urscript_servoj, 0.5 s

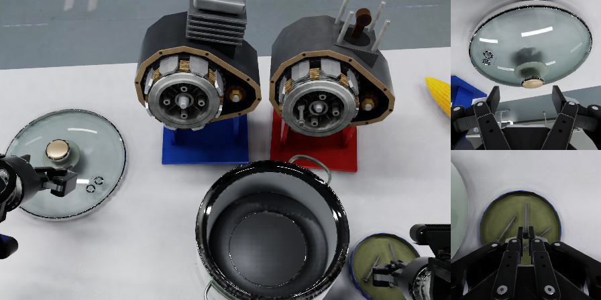R joints 97 -18 -60 111 -19 -30 -19, 331 -213 46, 43 2 -90, 2 -100 -1, 10. L joints -53 50 -10 -71 -89 23 -2, 478 382 95, 60 -8 -80, 22 97 6, 74. Camera 96 67 902, 46 1 -89, 3 -100 0
servoj([1.6969, -0.3178, -1.0535, 1.9401, -0.3375, -0.5240, -0.3288]) # right
rq_move(226) # right
servoj([-0.9331, 0.8776, -0.1682, -1.2309, -1.5540, 0.3956, -0.0304]) # left
rq_move(40) # left

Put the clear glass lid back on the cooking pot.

servoj([1.6497, -0.3373, -1.0200, 1.9251, -0.3796, -0.5151, -0.3754]) # right
rq_move(255) # right
servoj([-0.9406, 0.8374, -0.1784, -1.1158, -1.6048, 0.4517, 0.0216]) # left
rq_move(41) # left
